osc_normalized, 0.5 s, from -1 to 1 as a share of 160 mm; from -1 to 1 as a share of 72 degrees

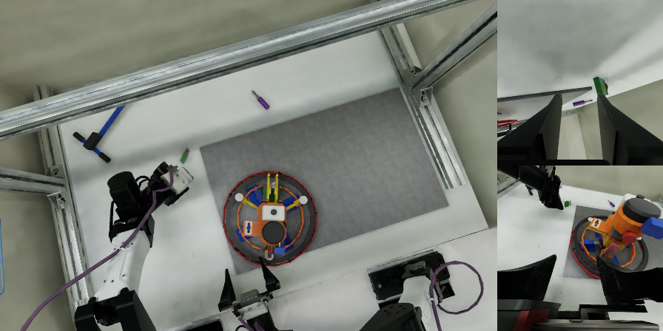R 148 106 83, 99 7 -14, 8 -99 11, 85. L 430 208 40, 49 -71 -51, 87 44 22, 41. Camera 233 70 956, 18 -5 -98, -28 -96 0

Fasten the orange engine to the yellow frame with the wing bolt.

[0.000, 0.000, 0.000, 0.000, 0.000, 0.000, -0.99, -0.024, 0.037, -0.044, -0.191, -0.022, 0.143, 0.08]
